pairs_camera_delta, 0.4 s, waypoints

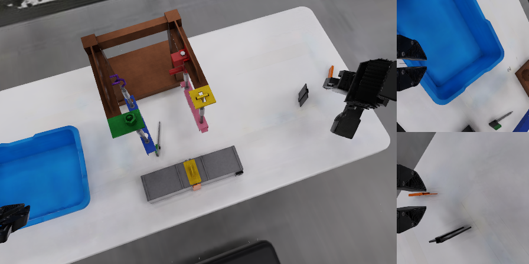R 398 -133 830, 11 -14 98, -94 -32 6, 23. L -395 179 631, 13 -11 98, 96 26 -10, 9. Camera 817, 0 -35 -94

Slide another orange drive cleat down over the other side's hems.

R: position x=+15 y=-16 z=+3 rotation rx=-0.1 ry=+3.0 rz=-3.1 grip=-1 | L: position x=+1 y=+0 z=+0 grip=+1
